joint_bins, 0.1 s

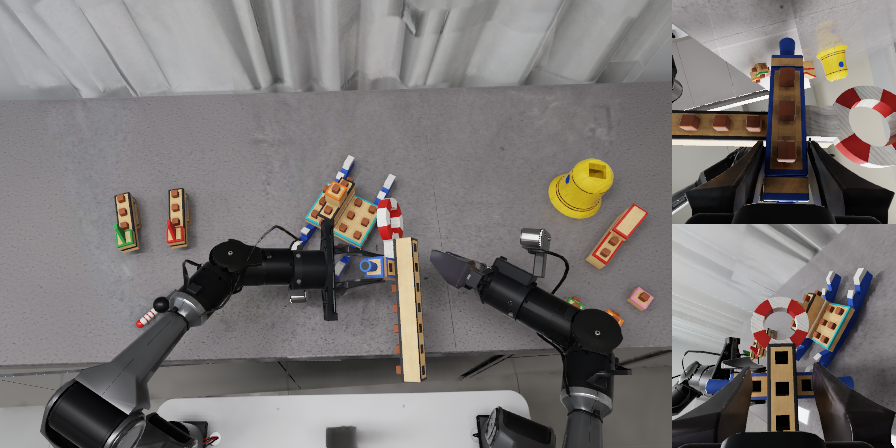R joints -22 55 -38 80 71 -37, 253 -168 193, 62 73 -28, 22 -50 -83, 49. L joints -29 87 -61 -87 53 -59, 247 -65 174, 8 -96 -27, 97 1 26, 31. Camera -6 -8 888, 42 1 -91, -2 -100 -2

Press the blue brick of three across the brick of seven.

128 128 128 128 128 126 128 129 124 127 131 127 134 0
